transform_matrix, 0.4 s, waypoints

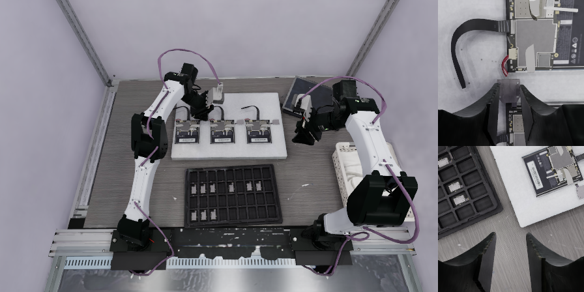R 302 -223 208, 26 70 -66, 93 -36 -2, 33. L 493 88 60, 3 -61 -79, -100 -2 -2, 24. Camera -168 15 963, 50 2 -87, 0 -100 -2
right matrix: 0.250 0.933 0.257 0.302 0.614 -0.358 0.703 -0.223 0.749 -0.018 -0.663 0.208; gripper: 0.033
left matrix: 0.000 -1.000 0.030 0.493 -0.793 -0.018 -0.609 0.088 0.609 -0.024 -0.793 0.060; gripper: 0.024

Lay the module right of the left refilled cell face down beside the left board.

right matrix: 0.239 0.935 0.260 0.302 0.610 -0.353 0.710 -0.221 0.756 -0.011 -0.655 0.210; gripper: 0.032
left matrix: -0.006 -0.999 0.032 0.492 -0.788 -0.015 -0.615 0.087 0.615 -0.029 -0.788 0.060; gripper: 0.013
